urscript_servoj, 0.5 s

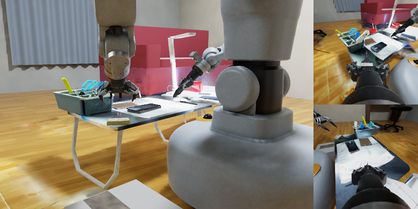R joints -25 37 -37 87 35 -16 -35, 499 -114 36, 27 66 -70, 93 -37 1, 5. L joints 66 12 30 -116 -68 -18 0, 342 334 83, 64 -40 -66, -53 -85 0, 101. Camera -443 828 259, 74 -64 -20, -66 -76 0
servoj([-0.4450, 0.6418, -0.6395, 1.5142, 0.6154, -0.2851, -0.6084]) # right
rq_move(243) # right
servoj([1.1571, 0.2015, 0.5187, -2.0256, -1.1785, -0.3203, -0.0063]) # left
rq_move(1) # left

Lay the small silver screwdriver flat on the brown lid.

servoj([-0.5903, 0.7077, -0.5417, 1.7252, 0.7994, -0.5455, -0.1247]) # right
rq_move(255) # right
rq_move(0) # left
